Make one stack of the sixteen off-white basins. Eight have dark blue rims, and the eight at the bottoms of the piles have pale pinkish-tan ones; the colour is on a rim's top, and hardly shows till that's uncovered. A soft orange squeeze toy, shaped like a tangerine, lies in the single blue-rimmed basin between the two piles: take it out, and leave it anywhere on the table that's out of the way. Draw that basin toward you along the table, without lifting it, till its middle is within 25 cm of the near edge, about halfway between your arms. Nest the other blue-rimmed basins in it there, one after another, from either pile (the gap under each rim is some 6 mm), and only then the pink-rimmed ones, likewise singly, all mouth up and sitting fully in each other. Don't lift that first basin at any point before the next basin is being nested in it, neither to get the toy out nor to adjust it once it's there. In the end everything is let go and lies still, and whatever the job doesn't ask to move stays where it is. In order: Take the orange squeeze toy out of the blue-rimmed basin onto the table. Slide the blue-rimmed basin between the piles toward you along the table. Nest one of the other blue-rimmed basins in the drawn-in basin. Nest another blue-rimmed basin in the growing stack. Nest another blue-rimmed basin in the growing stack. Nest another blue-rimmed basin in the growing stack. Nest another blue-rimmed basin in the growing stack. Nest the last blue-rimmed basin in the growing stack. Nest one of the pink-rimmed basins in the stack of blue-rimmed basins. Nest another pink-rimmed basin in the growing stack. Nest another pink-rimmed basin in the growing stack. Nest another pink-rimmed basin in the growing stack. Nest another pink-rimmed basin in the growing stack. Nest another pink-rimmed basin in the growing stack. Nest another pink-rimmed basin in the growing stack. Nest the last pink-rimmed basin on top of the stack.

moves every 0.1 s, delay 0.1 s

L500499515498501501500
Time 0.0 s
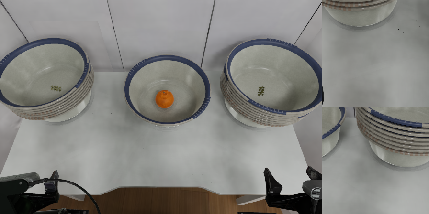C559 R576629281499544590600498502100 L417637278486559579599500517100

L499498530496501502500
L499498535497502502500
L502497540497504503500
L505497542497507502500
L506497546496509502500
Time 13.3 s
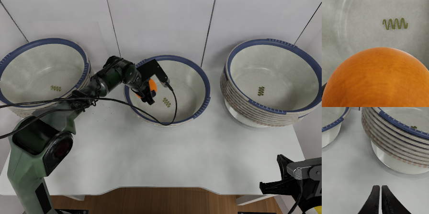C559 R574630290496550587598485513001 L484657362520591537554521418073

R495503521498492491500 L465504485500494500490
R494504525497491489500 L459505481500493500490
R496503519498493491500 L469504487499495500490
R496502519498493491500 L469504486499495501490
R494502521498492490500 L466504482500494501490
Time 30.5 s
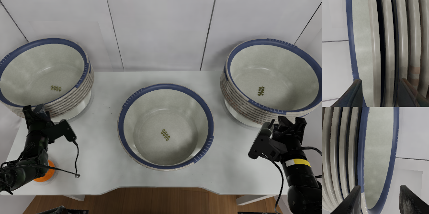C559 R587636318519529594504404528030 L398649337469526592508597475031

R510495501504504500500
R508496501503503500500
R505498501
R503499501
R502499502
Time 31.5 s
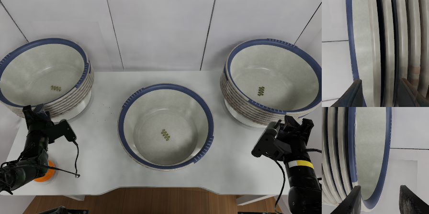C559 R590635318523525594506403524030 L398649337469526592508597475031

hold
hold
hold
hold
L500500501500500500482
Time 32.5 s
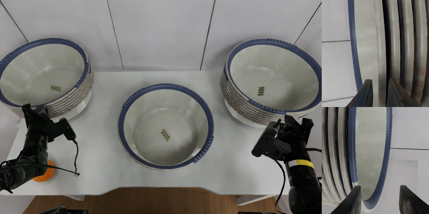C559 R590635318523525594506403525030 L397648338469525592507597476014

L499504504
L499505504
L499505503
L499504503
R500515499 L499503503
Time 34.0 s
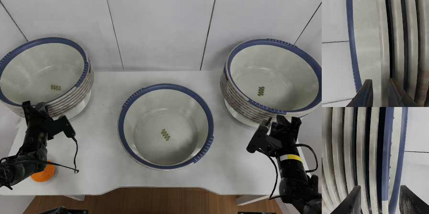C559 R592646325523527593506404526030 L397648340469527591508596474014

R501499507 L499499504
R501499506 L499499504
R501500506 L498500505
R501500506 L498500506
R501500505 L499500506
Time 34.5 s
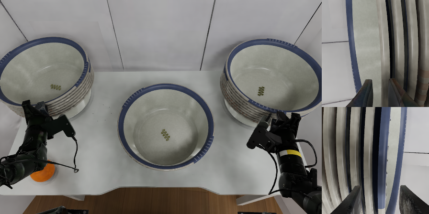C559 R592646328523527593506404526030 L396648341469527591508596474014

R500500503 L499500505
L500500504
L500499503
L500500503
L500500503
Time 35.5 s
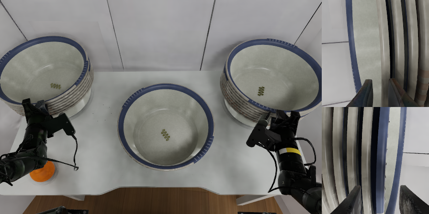C559 R592646329523527593506404526030 L396648342469527591508596474014

L502500493
L503500489
L504501486
L504501488
L503501489
L503500490
L502501492501499500516
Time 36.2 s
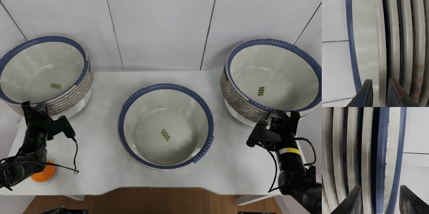C559 R592646329523527593506404526030 L397648339469527591508596474014

L501501496500500500516
L500501499500500500508
L500502500
L500502502
L500501502
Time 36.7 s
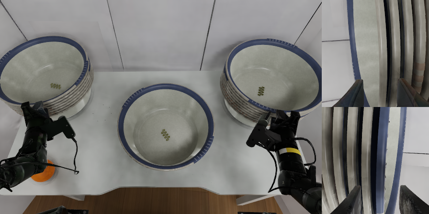C559 R592646329523527593506404526030 L396648339469526591508596475029

L500501501
L500501501
L500502500
L500502499
L501502498
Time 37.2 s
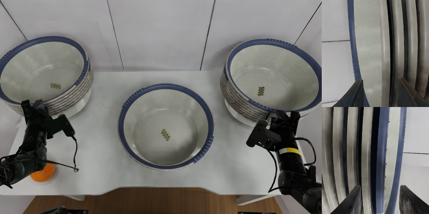C559 R592646329523527593506404526030 L396648341469526591508597475029

L501502497
L502502497
L502502498
L501502498
L501502497
L501502497
L501501498
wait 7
L500500501500500500492
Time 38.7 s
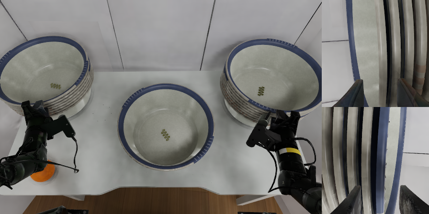C559 R592646329523527593506404526030 L396648340469527591508596475029

L500501502500500500492
L499500502500500500495
L499500503
L499500505
L499500506
L498500507
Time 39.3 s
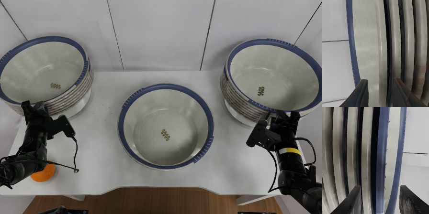C559 R592646329523527593506404526030 L396648341469527591508596475022

L498500507
L498500506
L498500506
L498500505
L499499505
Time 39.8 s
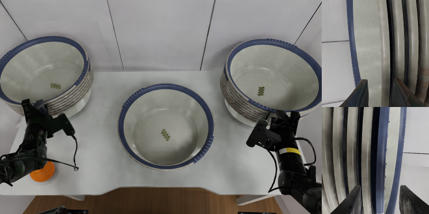C559 R592646329523527593506404526030 L396648342469526591508596475022

L499498504
L500499504
L500499504
L499499504
L498499504
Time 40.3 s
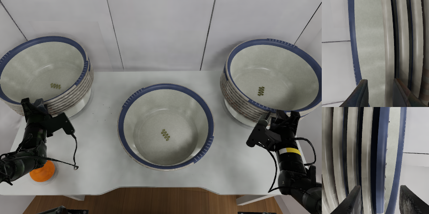C559 R592646329523527593506404526030 L395648343469526591508596475022

L499499505
L499499506
L499499507
L498499507
L498498507
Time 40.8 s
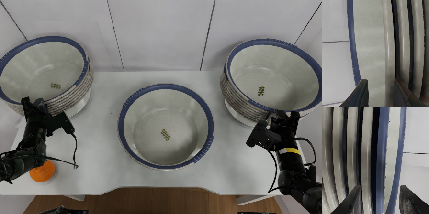C559 R592646329523527593506404526030 L395648343469527591508596474022

L499498507
L499498506
L499498505
L499498504
L500497505
L500498505
L499498504
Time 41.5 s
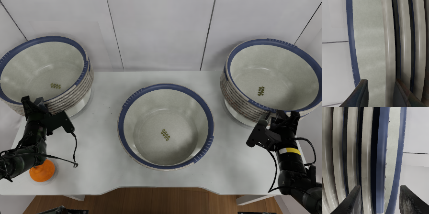C559 R592646329523527593506404526030 L395648344469527591509596474022

L499498502
L500498501
L500498501
L500498501
hold
hold
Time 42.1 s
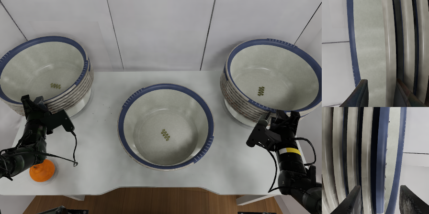C559 R592646329523527593506404526030 L395648345469527591509596474022

hold
L500499500500500500479
L500499500500500500479
L500498500501500500493
L500498500501500500494
L501488499501500500494
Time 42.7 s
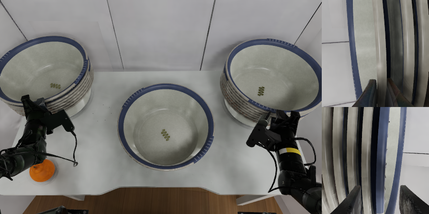C559 R592646329523527593506404526030 L395648345469527591509596474007

L501478499
L501460499
L500444499
L500432499503499501494
L500425500504499502494
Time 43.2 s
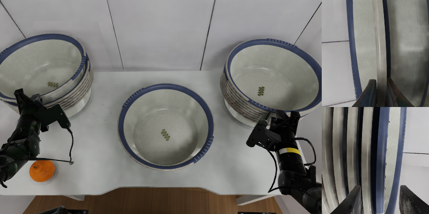C559 R592646329523527593506404526030 L395638344469531590510595470007

L500423500504500502494
L501424500504500501494
L502446500504500501494
L501468499504500501494
L500484499504500501494
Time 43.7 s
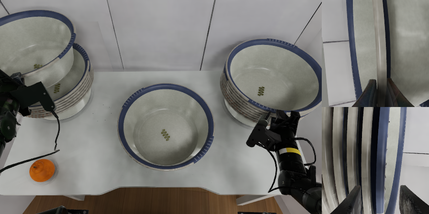C559 R592646329523527593506404526030 L395614345469530590509595471007

L500489499504499501494
L500487500505499501494
L500487500505499501494
L500487500505499501494
L499489500504499501494
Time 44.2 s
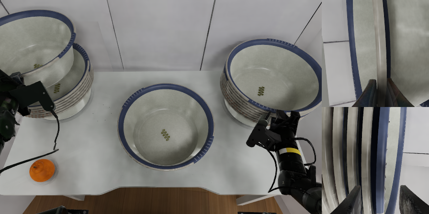C559 R592646329523527593506404526030 L395614345469530590509595471007

L499492500
L500496501
L500498501
hold
hold
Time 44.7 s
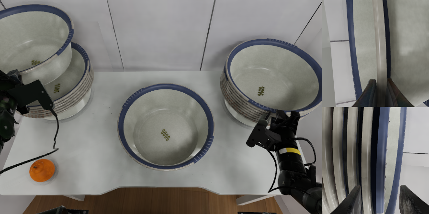C559 R592646329523527593506404526030 L395611345468527591508596474007

hold
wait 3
L516501499500504500494
L531501498500509500494
L532501498500509500494
L536504496499511500494
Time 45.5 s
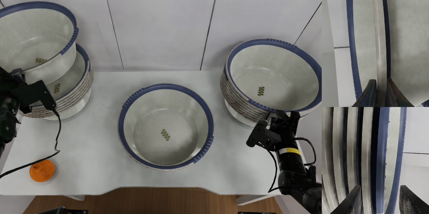C559 R592646329523527593506404526030 L399610345473526593507597475007

L539506493499512500494
L545507491498514500494
R500500501500500500486 L546508489498514500494
R500500502500500500486 L546509487498515500494
R501499502500500500493 L545510486498515500494
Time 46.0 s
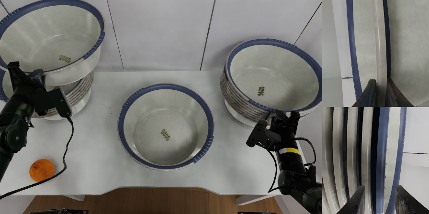C559 R592646329523527593506404526020 L416609342489524597502597476007

R501499503 L544511483497515500494
R502499504 L544511482497515500494
R502499504 L543512480497515500494
R502497505 L542514479498516500494
R502496506 L541515477498516501494
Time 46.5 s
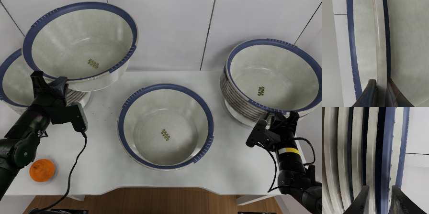C559 R592647329523528593506404527017 L434610336510523597497597477007

R502496506 L540516477498516501494
R502496506 L539516476498516501494
R502496506 L538517475498516500494
R502495506 L537517474499516500494
R502495505 L535519473499516500494
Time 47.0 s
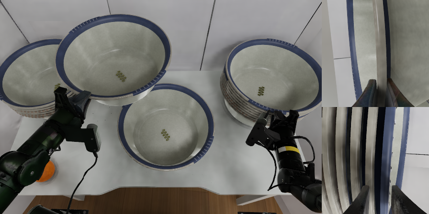C559 R593647330523528593506404527017 L452615326534524591491597477007

R502495505 L533519472499516500494
R502496505 L532520472499516500494
R502496505 L530522471499516500494
R502495504 L528524471499516500494
R502495504 L527525470500516501494
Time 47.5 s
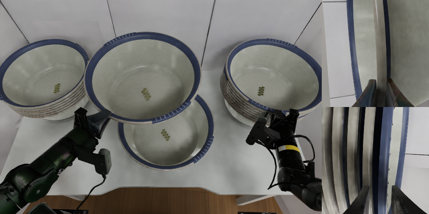C559 R593647331523528593506404527017 L465622315551524582488597479007

R502494504 L523530473500514501494
R502494504 L519535475500513501494
R501495504 L516537478500511501494
R501495504 L511542485499508501494
R501494504 L507545491499505502494
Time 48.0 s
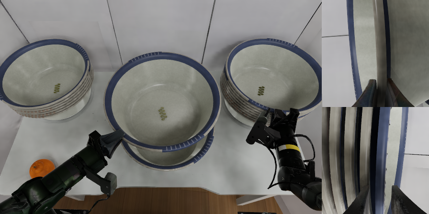C559 R593647331523528593506404527017 L472633305564523573485597483007

R501494504 L504547495498502502494
R502494505 L503546498496501505494
R502494505 L502541500494500506494
R502494505 L502536500493500507494
R501494505 L502525499495501505494
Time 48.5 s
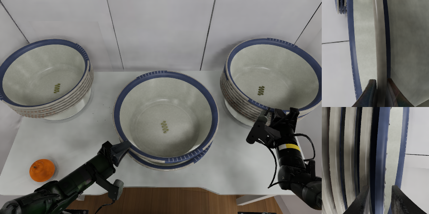C559 R593647332523528593506404527017 L474650305565530570479595478007

R502494506 L500523497495501505494
R502494506 L499523496494501505494
R502494506 L498523495493501506494
R502494506 L498520494494501505494
R501497505 L497520494494501505494
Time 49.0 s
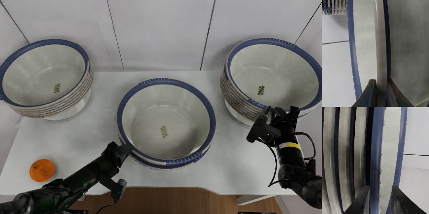C559 R593646333523528593506404527017 L475656305563536568475593474007

R501497504 L497521494494501505494
R501497504 L497522493494501506494
R502496503 L496524493493501507494
R502496504 L495526492492501508494
R501497503 L494526492492501508494
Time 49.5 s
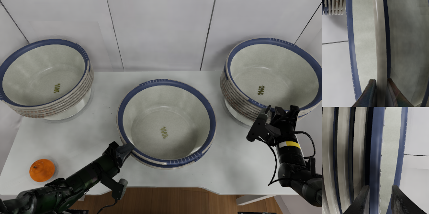C559 R593646333523528593506404527017 L476657306563537568475593472007

R501496503 L494525491493501507494
R501496503 L494524491493501507494
R501496503 L494524491493501507494
R501496502 L493524491493501507494
R501497502 L493524491493501507494
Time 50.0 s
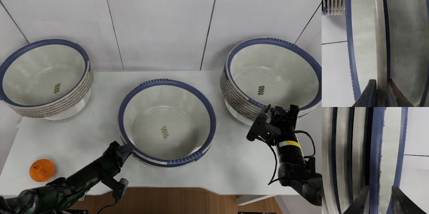C559 R593646334523528593506404527017 L476658306563538568474593472007

R501498501 L494522491493501507494
R501498501 L494520491494501506494
R501498501 L494517492494501506494
R500498501 L494515493495500505494
L495513493496501504494
